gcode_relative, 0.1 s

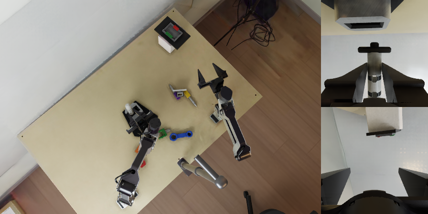R 229 -420 170, 96 -28 -1, 28 95 12, 88. L 324 30 121, 95 -1 -32, 2 100 3, 26. Camera 44 72 1495, 14 -13 -98, -66 -75 0

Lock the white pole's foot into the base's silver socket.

T2 G91 G1 X0.8 Y-3.0 Z-1.9 A-0.5 B-0.7 C0.2 S10.5
